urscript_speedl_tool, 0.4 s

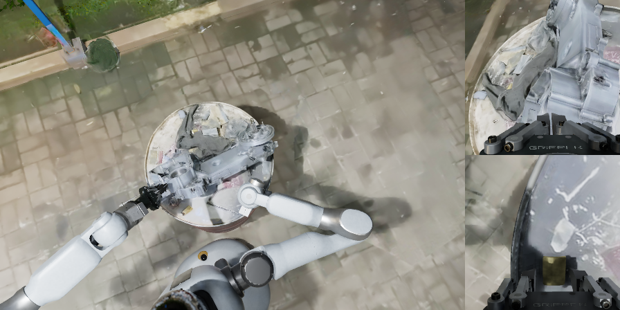R 110 1374 235, 13 96 26, -89 0 45, 39. L -245 1149 207, 39 70 59, 51 37 -78, 4. Camera 1386, 0 96 27, 100 0 0

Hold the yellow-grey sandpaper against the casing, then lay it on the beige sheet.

speedl(in_tool([-0.001, -0.001, 0.000, 0.00, 0.00, 0.00]), a=5) # right
rq_move(210) # right
speedl(in_tool([0.000, 0.000, 0.000, 0.00, 0.00, 0.00]), a=5) # left
rq_move(245) # left
